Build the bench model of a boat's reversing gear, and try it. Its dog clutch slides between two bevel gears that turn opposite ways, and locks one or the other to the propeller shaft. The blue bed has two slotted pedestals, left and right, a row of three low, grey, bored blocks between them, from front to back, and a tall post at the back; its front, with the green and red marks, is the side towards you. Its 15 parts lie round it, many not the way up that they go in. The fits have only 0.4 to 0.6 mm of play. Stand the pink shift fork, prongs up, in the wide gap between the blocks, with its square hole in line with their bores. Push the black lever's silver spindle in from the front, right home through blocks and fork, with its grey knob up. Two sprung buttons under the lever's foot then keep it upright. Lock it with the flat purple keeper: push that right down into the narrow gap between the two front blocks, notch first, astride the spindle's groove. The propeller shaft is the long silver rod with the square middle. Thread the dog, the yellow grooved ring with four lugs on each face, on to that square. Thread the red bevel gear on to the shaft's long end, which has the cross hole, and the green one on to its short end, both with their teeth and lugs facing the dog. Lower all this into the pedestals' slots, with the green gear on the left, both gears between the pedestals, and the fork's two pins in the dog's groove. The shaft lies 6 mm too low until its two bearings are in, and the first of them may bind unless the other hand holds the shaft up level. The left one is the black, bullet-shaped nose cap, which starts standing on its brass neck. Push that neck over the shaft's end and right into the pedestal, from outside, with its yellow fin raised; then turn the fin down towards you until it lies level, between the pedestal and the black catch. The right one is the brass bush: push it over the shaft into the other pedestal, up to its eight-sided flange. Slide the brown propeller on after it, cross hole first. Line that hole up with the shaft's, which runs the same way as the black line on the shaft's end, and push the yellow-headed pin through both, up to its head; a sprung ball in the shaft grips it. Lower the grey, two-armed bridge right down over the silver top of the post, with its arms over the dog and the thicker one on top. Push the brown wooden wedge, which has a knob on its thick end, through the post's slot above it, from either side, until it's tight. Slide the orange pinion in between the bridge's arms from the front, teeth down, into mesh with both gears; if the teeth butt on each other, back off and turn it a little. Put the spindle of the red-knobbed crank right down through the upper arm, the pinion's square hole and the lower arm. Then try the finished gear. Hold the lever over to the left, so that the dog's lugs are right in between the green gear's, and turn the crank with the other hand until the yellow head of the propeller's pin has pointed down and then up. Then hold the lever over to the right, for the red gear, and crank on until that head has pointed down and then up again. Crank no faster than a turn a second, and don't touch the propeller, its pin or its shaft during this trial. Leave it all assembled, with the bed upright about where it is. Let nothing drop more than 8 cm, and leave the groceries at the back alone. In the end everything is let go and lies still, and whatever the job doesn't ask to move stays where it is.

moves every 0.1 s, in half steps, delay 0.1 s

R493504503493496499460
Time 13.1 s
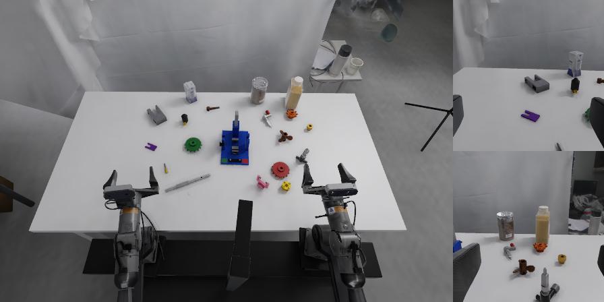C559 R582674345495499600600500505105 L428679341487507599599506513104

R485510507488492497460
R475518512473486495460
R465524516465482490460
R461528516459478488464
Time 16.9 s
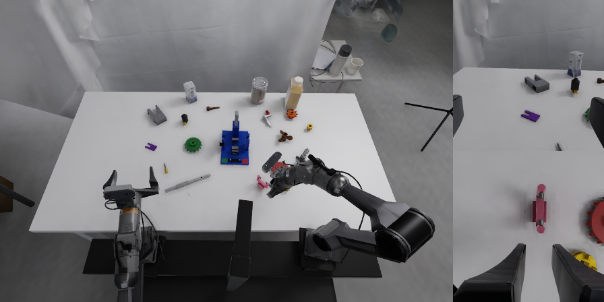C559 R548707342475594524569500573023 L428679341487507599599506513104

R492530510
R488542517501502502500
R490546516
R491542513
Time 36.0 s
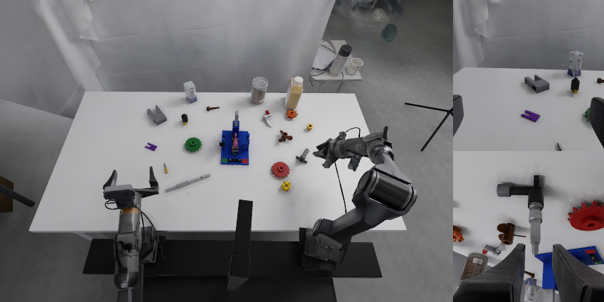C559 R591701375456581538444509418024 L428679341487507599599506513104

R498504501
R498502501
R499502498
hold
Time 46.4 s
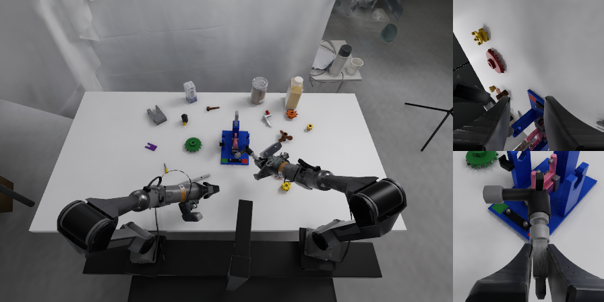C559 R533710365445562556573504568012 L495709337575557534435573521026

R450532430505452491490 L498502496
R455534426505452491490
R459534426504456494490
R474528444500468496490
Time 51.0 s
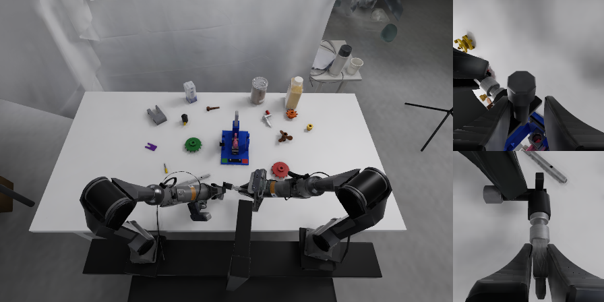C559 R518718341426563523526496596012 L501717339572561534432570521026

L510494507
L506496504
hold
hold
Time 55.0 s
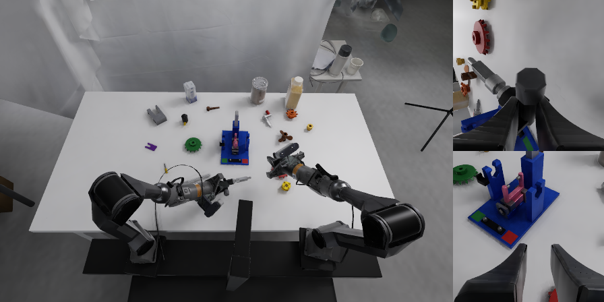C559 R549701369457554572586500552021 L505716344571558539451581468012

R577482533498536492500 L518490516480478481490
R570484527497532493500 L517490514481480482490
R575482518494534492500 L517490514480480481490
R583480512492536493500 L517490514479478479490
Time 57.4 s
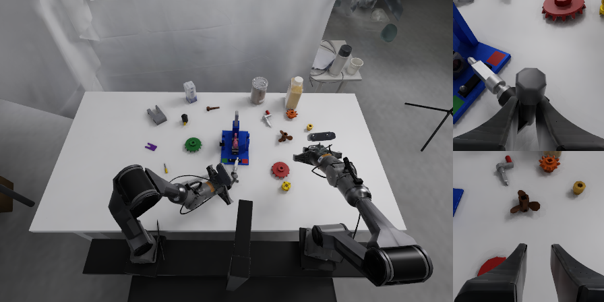C559 R579691369494566575600499508021 L511719353564555554552520417012

L511500519480474476490
L510500522486480480490
L508498523492486484490
L507496521497490488490
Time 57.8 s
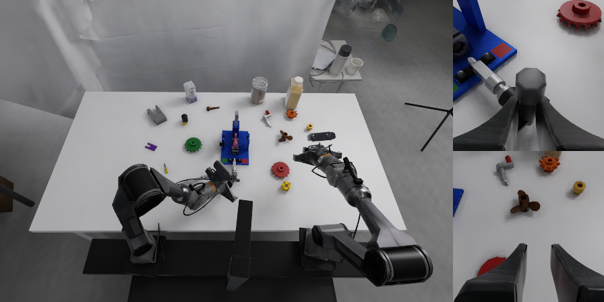C559 R579691369494566575600499508021 L512720354562555556565504424012

L508496523500494491490
L508498523504496494490
L508498523504498494490
L510494517505500496490
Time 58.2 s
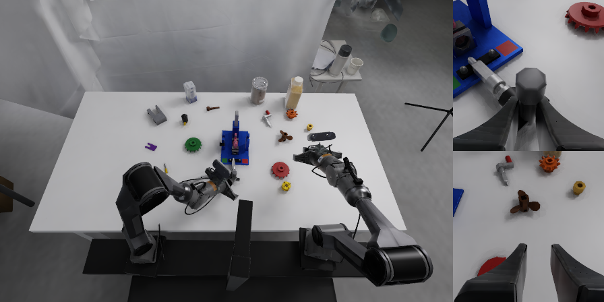C559 R579691369494566575600499508021 L512722356561555557568500427012

L509494514
L509494509
L506494508
L506494508
L508494507
L507494506
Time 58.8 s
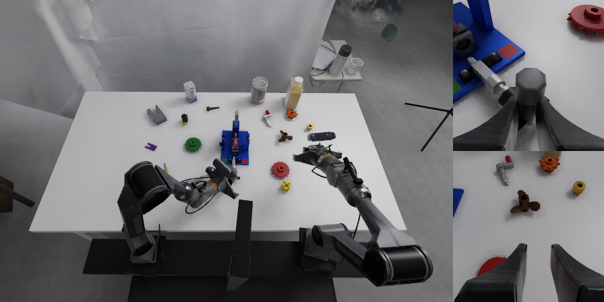C559 R579691369494566575600499508021 L512722357561554558568500427012

L504494505
L503494503
hold
hold
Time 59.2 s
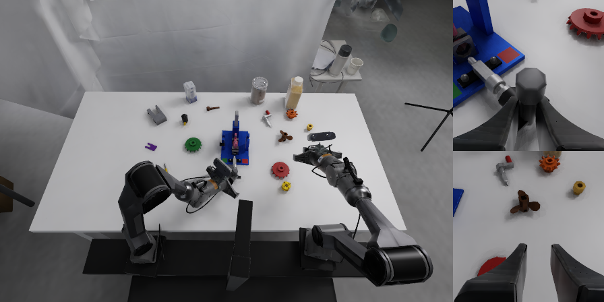C559 R579691369494566575600499508021 L513721358562553558568501427012

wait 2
L499500503
L500498504
L501498511
L501496513501500497490
L500500515
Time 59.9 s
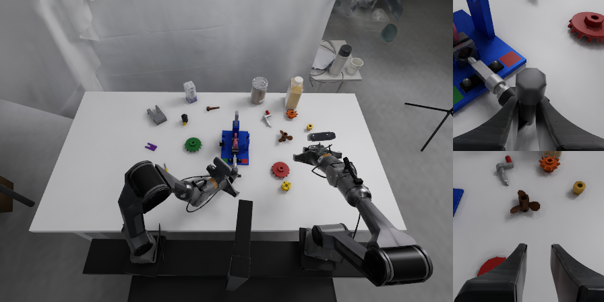C559 R579691369494566575600499508021 L513720359562552558568501427012

L498504514
L499506516496500502490
L499506516
L499508512
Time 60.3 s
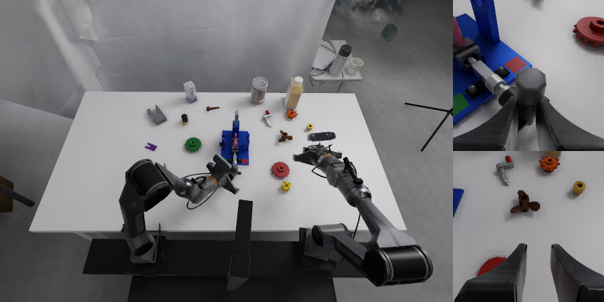C559 R579691369494566575600499508021 L513720363563551559568500427012

L495512504
L498508501
L498504501498500501490
hold
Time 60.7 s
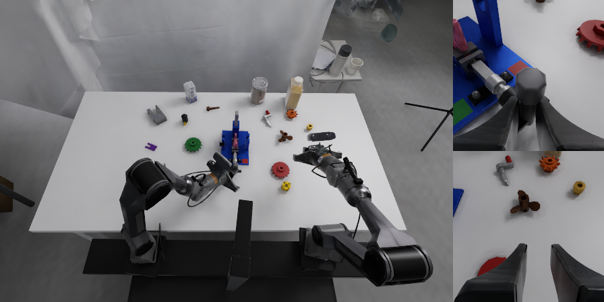C559 R579691369494566575600499508021 L514720364563551559568500427012

L497504499
L499504498
L499504498
L499504498
L499504498
L499504498
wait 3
L498502501
L499500503501500502490
L499504507
L497506512499500503490
L497506517
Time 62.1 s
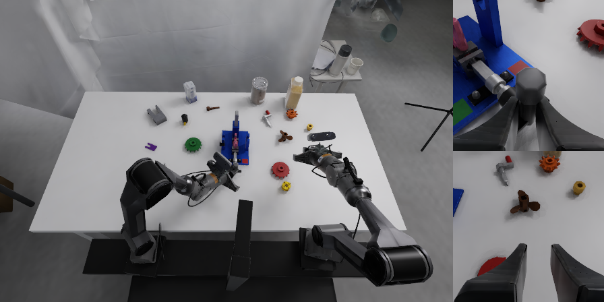C559 R579691369494566575600499508021 L513721364563551558568500427012

L499504518
L500502515
L500502515
L499502516
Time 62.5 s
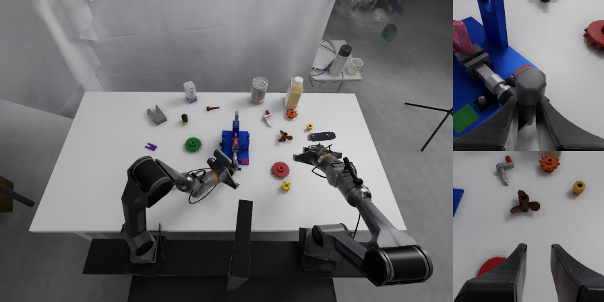C559 R579691369494566575600499508021 L513721367563552558568500427012

L498502514
L498502514
L499502516
L499502516
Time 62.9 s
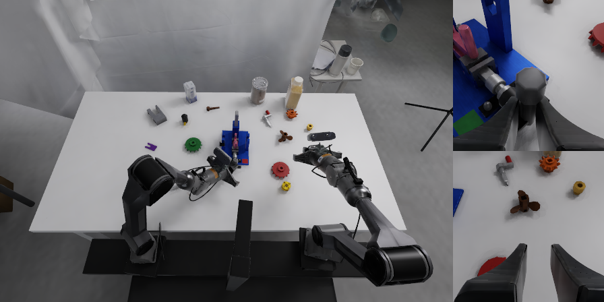C559 R579691369494566575600499508021 L513721370563552558568500427012

L499502516
L499502516
L499502518
L500502513
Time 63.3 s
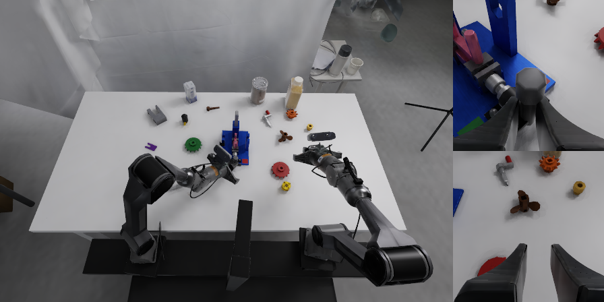C559 R579691369494566575600499508021 L514721372563552558568500427012

L498500514
L500500500
hold
L499500498
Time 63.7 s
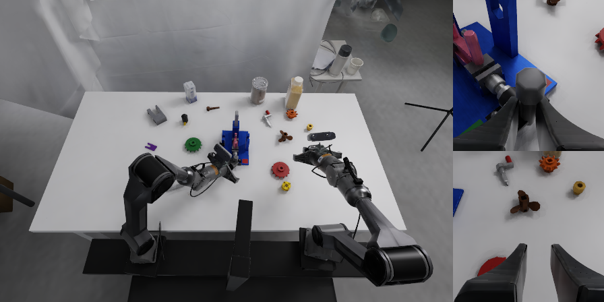C559 R579691369494566575600499508021 L514721373563552558568500426012

hold
L496498506502500499509
L497496512
L499494512
L499494516
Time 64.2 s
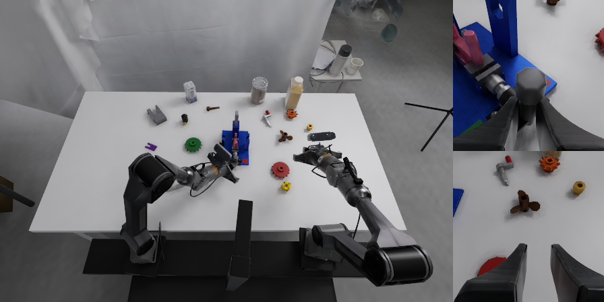C559 R579691369494566575600499508021 L514721373563552558567500426012

L498496521
L498498525
L500500500500500500500
L500500500
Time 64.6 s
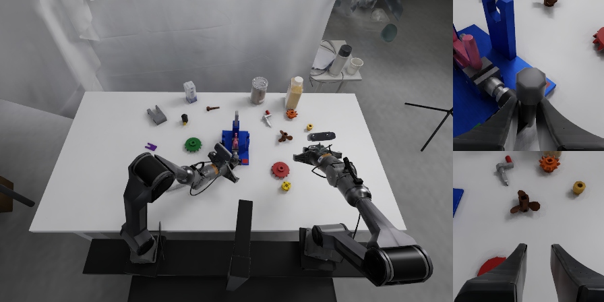C559 R579691369494566575600499508021 L514721373564552556566500425013

hold
hold
L497496495502498499490
L497490488504498498490
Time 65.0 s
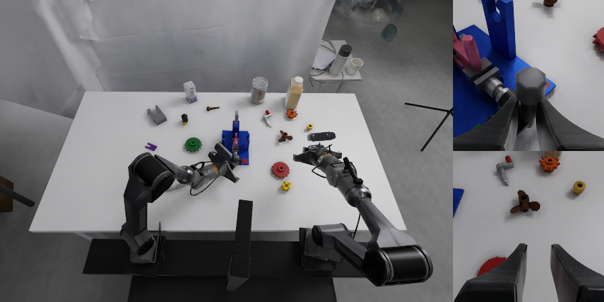C559 R579691369494566575600499508021 L514721373564551557566500425013

L496496491502500499490
L496500491
L495500494
L497500493
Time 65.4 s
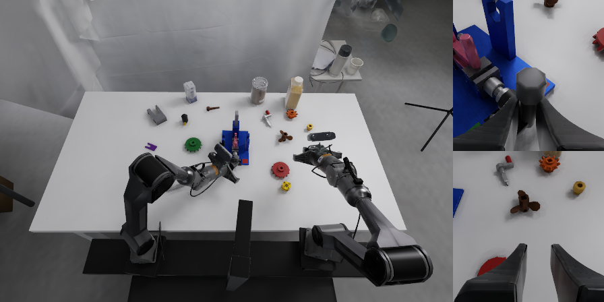C559 R579691369494566575600499508021 L514721373564551557566501425012

L497500495
L497500495
L497500495
L497500495
L497500495
L498500496
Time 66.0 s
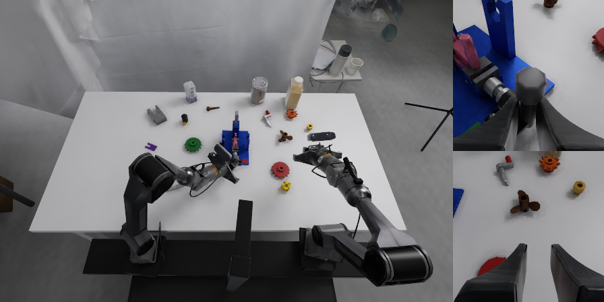C559 R579691369494566575600499508021 L514721372564551557566500425012

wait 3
L496500502
L493502503503500497490
L495502504504500494490
L496500506504500494490
